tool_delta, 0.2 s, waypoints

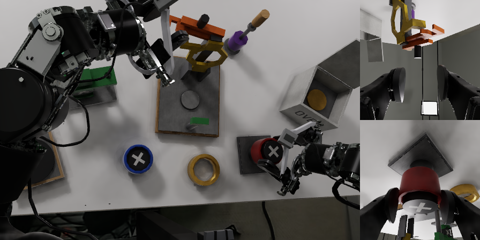R 371 640 57, -36 89 27, -58 1 -81, 62. L 101 448 234, 74 47 48, -55 0 84, 45. Camera 707, 24 95 18, 97 -25 0

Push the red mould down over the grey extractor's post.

R509501519500499500483 L500500500500500500501
